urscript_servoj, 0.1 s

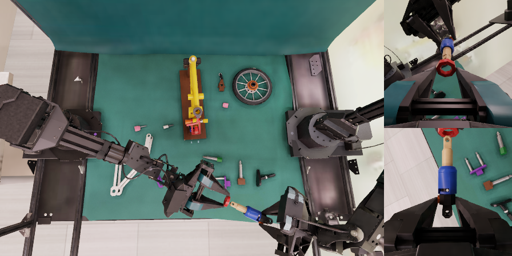R joints 55 -7 18 -29 60 94, -273 -180 226, -3 53 -85, 88 -38 -27, 25. L joints -22 17 23 4 -38 18, -221 -70 223, -41 -91 -4, -85 39 -36, 30. Camera -150 25 793, 22 -2 -97, 0 -100 2
servoj([0.9586, -0.1171, 0.3206, -0.5071, 1.0522, 1.6382]) # right
rq_move(150) # right
servoj([-0.3809, 0.2963, 0.4013, 0.0779, -0.6604, 0.3107]) # left
rq_move(132) # left

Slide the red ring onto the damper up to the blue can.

rq_move(255) # right
servoj([-0.3807, 0.3089, 0.3818, 0.0844, -0.6548, 0.2984]) # left
rq_move(255) # left
